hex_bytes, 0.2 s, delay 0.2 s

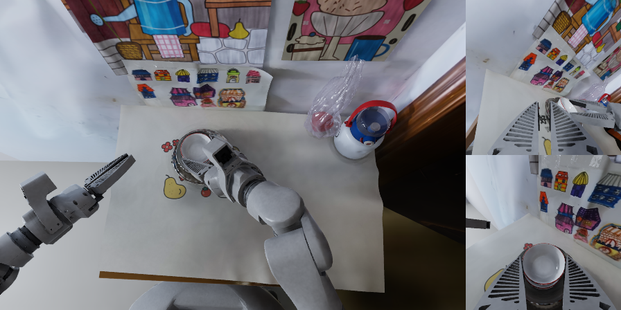R -96 689 242, -53 63 57, 74 1 67, 81. L -273 671 211, 62 27 74, 69 -63 -35, 20. Base. Camera 769, -2 95 32, 100 2 0

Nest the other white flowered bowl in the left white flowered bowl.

7FB7FA8027FA8067FB32F800800800800800800D28800800800
